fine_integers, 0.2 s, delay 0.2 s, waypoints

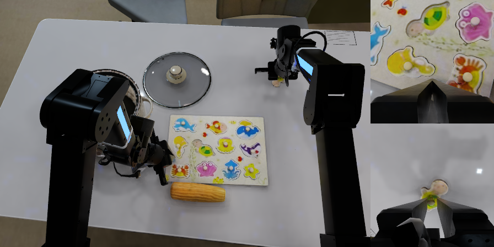R 597 -276 17, 35 -11 -93, 8 99 -9, 15. L 315 83 20, 22 -46 -86, -96 -25 -11, 0. Camera -1 0 850, 46 5 -89, -1 -100 -6
59669,-27631,1713,812,27734,-1455,1526,31508,8323,1976,22048,-17670,6998,0

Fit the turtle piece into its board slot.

59642,-27848,1769,846,27776,-1563,0,30338,9487,922,22544,-17682,6136,0
